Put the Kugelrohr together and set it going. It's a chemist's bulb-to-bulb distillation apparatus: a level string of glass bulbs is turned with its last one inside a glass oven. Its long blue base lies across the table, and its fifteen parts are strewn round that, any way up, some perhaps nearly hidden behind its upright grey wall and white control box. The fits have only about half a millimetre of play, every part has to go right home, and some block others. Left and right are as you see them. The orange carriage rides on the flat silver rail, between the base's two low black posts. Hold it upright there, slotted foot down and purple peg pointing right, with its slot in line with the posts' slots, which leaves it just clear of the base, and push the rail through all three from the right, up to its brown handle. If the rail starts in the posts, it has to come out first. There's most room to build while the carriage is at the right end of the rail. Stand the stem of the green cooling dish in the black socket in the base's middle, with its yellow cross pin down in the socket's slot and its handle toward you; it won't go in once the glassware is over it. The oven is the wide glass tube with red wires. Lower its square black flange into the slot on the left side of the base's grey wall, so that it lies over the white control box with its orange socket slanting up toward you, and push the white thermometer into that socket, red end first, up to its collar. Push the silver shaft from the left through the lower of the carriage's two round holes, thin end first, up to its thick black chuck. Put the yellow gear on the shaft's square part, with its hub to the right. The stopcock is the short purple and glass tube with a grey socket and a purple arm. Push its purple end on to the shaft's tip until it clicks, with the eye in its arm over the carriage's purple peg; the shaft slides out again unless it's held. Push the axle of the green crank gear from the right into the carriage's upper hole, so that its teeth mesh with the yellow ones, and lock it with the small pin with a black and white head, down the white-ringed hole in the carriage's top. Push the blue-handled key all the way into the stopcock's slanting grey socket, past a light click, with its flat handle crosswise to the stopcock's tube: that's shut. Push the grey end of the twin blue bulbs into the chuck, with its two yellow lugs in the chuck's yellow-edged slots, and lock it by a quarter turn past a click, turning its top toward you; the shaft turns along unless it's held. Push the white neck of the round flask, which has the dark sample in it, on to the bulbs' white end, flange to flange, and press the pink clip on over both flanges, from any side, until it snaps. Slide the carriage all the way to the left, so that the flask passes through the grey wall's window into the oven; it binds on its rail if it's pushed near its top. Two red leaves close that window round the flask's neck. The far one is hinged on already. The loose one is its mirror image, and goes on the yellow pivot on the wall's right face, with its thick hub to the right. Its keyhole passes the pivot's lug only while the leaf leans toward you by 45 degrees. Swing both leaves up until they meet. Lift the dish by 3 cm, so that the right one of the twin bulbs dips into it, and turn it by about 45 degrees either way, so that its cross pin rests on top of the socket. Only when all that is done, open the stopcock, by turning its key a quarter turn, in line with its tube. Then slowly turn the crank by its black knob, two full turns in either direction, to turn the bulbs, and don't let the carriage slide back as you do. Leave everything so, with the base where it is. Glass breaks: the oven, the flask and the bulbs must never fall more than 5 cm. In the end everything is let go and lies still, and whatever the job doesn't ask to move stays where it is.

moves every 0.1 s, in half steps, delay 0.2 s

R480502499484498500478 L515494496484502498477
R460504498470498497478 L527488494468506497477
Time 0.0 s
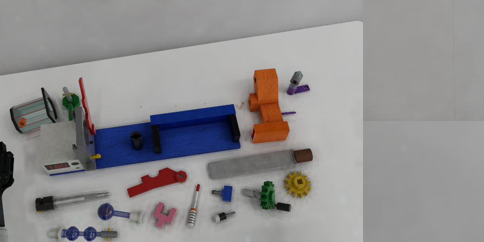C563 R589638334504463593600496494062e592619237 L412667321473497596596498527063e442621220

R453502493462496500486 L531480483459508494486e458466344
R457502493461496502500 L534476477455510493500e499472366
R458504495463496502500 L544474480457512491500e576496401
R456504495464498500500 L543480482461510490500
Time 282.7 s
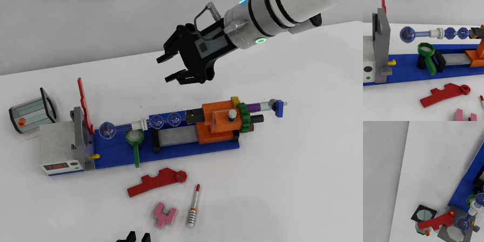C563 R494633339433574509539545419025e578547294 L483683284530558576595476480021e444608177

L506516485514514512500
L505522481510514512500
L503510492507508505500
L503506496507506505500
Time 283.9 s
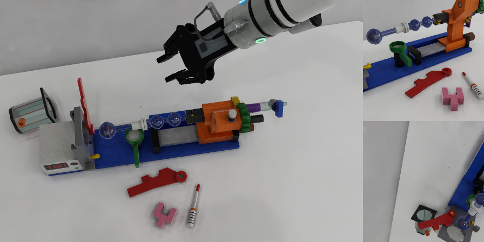C563 R494633339433574509539545419025e578547294 L485692277536550579591498459021e440609180

hold
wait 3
L508494530
L514490551
L519484558
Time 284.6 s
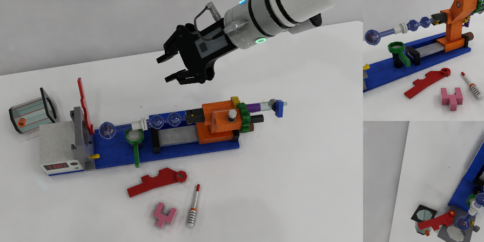C563 R494633339433574509539545419025e578547294 L485691277536550579591499459021e440609180

L514492539
L513502530
L512508526
L512508524e498514526
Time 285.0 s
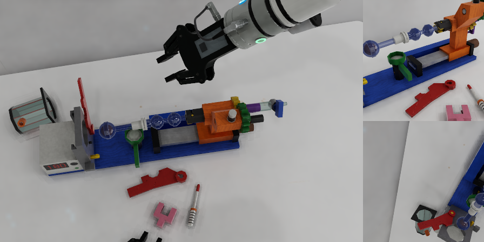C563 R494633339433574509539545419025e578547294 L488690286536550579591499459021e442612184

L509508520e496510524
L510506516
L508504513
L506506513
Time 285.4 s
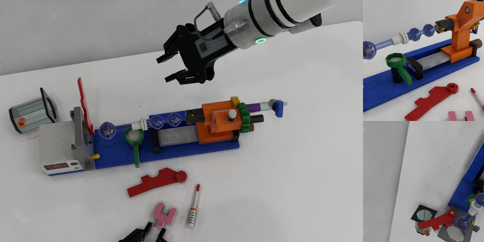C563 R494633339433574509539545419025e578547294 L490692291536550579591499459021e442615188

L504508511
L506506513
L505502509500500500479
L503500505500500500479
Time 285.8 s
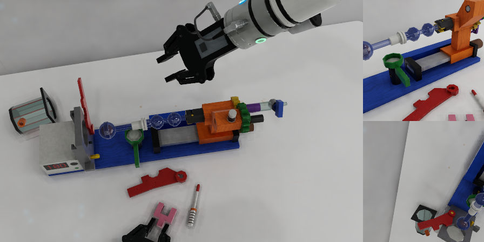C563 R494633339433574509539545419025e578547294 L491693293536550579591499459021e443616190

L500502500500500500489
L500502500500500500491
L500500500500500500491
L500500500500500500491
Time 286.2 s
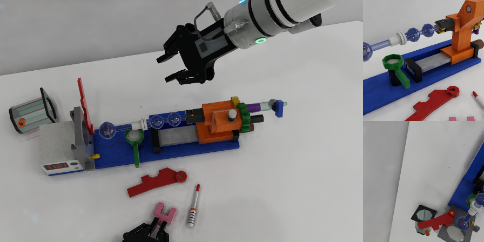C563 R494633339433574509539545419025e578547294 L491693294536550579591499459010e444616191

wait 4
L500468500
L502434500
L494426513496490489491
L486438522489480480491
L485450528488476474491
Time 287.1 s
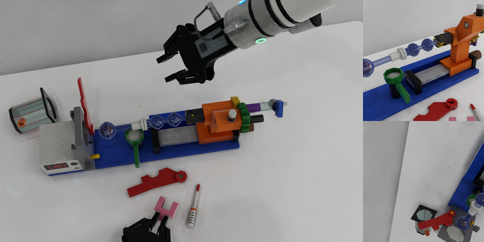C563 R494633339433574509539545419025e578547294 L492684295536550579591498460010e445615187

L491458531488476472491
L489464531488476474491
L491460533488476474491
L490460535488474474491
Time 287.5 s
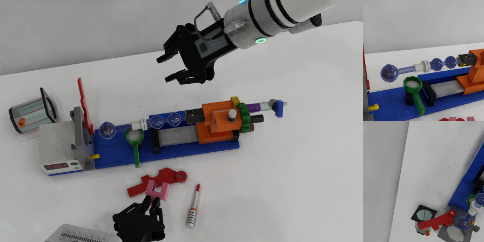C563 R494633339433574509539545419025e578547294 L488675301532551580595479476010e452615184

L490458535488474474491
L490460535488476474491e545512525
L490460537490476474491e509514532
L490460537491478478491
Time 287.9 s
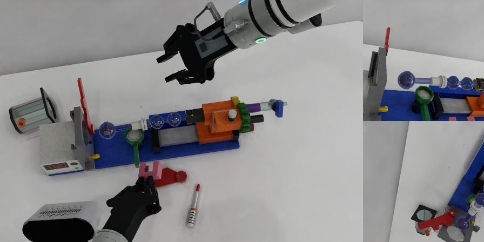C563 R494633339433574509539545419025e578547294 L486668306528553580592462493010e463617186

L488460537491478478491
L491464533487478478491
L493468531487480480491
L495472530485482481491
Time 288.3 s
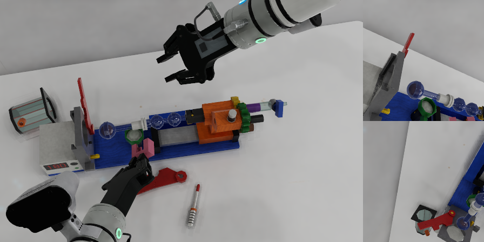C563 R494633339433574509539545419025e578547294 L483660314523556580580443517010e463620194

L498478526483482481491e464512573
L503484523483482481491
L501490520480484483491
L503496519477484480491e479500580
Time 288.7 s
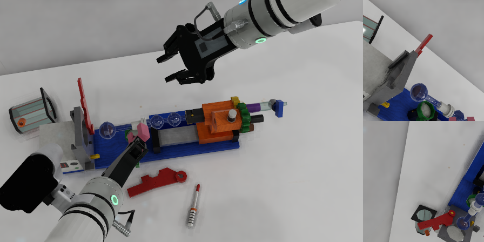C563 R494633339433574509539545419025e578547294 L482657318520562576567434535010e457623206

L510498516477486480491e480494578
L506498515479486480491
L504498515479486480491
L508500515477486480491e477482569
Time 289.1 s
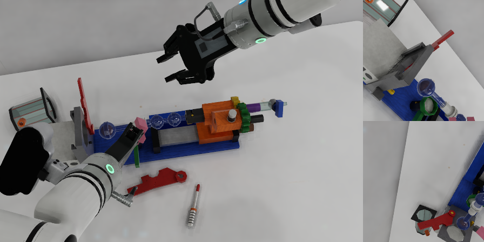C563 R494633339433574509539545419025e578547294 L482656322521572566549434557010e454623223

L512500514475486480491e467476570
L500498516476486482491
L498500516477484480491
L504500515477484480491e472470550
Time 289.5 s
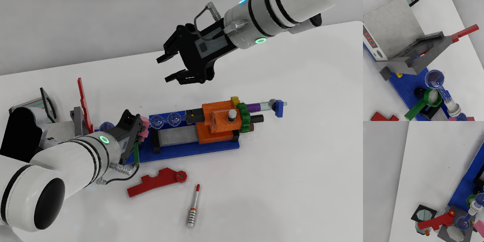C563 R494633339433574509539545419025e578547294 L483657324525579555531439573010e451619237

L504500515477484480491e462466549
L495498517478484482491
L495498517477482480491
L502500514477484480491
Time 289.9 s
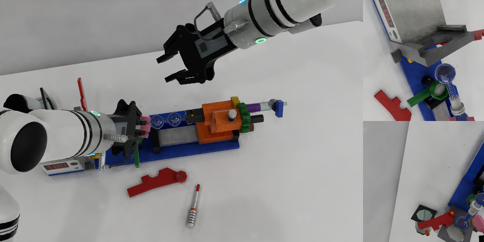C563 R494633339433574509539545419025e578547294 L484658326531584545514449585010e447615246

L502500514477484480491e480464539
L502500514475484480491e476462537
L493500517477482480491
L496496514488488488491
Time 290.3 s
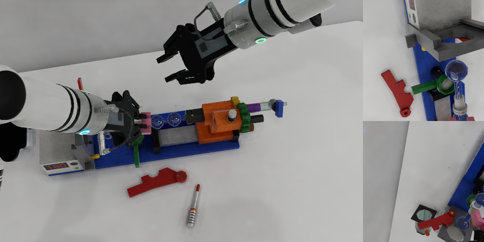C563 R494633339433574509539545419025e578547294 L484659329540586533494467594010e445608254

L499498506
hold
hold
hold
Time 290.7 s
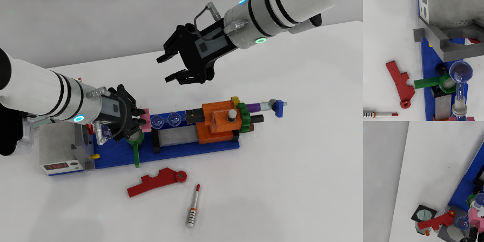C563 R494633339433574509539545419025e578547294 L484659331544585529486475596010e443604258

L493500503501500496490
L489502504502500490490
L486506502501498492490
L490506498
hold
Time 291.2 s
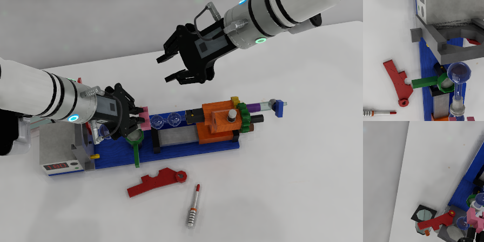C563 R494633339433574509539545419025e578547294 L483659331547583529486475596010e442604258

hold
hold
L498504502
L500506502500500502490
L500504500
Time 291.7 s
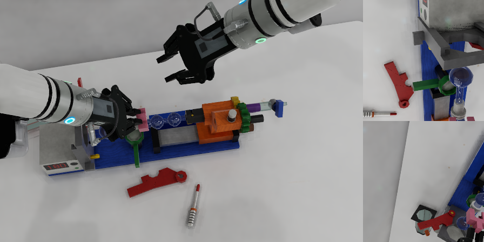C563 R494633339433574509539545419025e578547294 L482660331548583530485475596010e442605257

hold
L500506500
L500512502
L500514502
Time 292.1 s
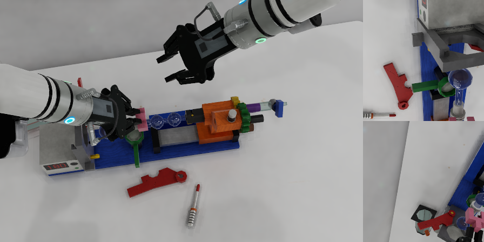C563 R494633339433574509539545419025e578547294 L482660332547583530484475595010e442604257

L502514502
L502512502
L500514502
L500500500
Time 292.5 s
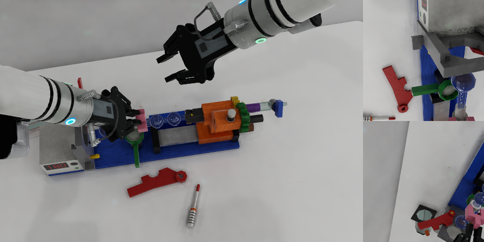C563 R494633339433574509539545419025e578547294 L481662332548583530485475596010e442605257

L500500500
hold
hold
hold
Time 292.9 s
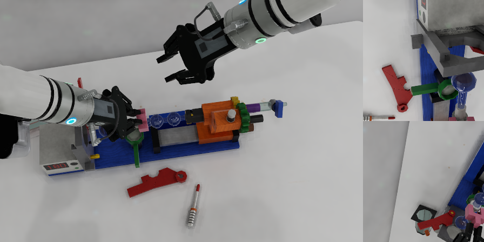C563 R494633339433574509539545419025e578547294 L482662332548583530485475596010e442604258

L498502500500504502491
hold
hold
hold
L498504500
